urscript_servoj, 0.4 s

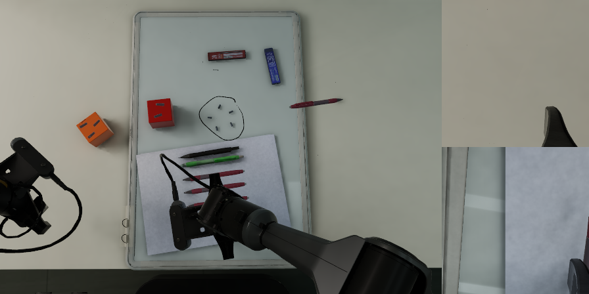R joints 58 115 -61 -2 41 -40, 181 -27 47, 0 -1 -100, 99 13 0, 9. L joints 9 85 -40 -5 50 54, 223 324 124, -1 -1 -100, -69 -73 1, 40. Camera 164 -17 865, 19 -2 -98, -4 -100 1
servoj([1.0155, 2.0115, -1.0599, -0.0436, 0.7241, -0.6902]) # right
rq_move(233) # right
servoj([0.1635, 1.4764, -0.7012, -0.0885, 0.8697, 0.9470]) # left
rq_move(153) # left

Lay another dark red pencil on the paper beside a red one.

servoj([1.0100, 2.0416, -1.0417, -0.0417, 0.6635, -0.6893]) # right
rq_move(255) # right
rq_move(154) # left
